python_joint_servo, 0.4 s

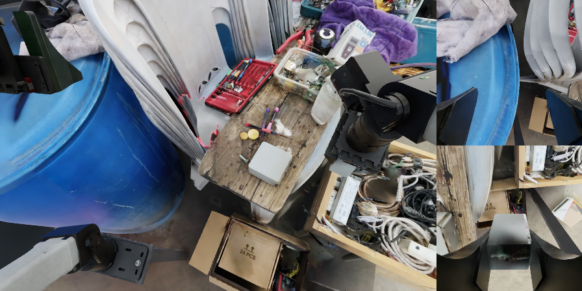R joints 29 97 71 -55 15 46, 283 -183 88, 26 -16 -95, -33 -94 6, 40. L joints 17 59 75 -52 13 9, 276 364 305, 82 1 -57, 1 -100 0, 87. Camera 62 0 558, 42 18 -89, 20 -97 -10
right.servo_j([0.502, 1.685, 1.241, -0.967, 0.267, 0.804])
right.gripper.move(0.040)
left.servo_j([0.294, 1.034, 1.315, -0.910, 0.228, 0.159])
left.gripper.move(0.087)

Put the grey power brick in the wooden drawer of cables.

right.servo_j([0.336, 1.607, 1.091, -0.768, 0.192, 0.590])
right.gripper.move(0.000)
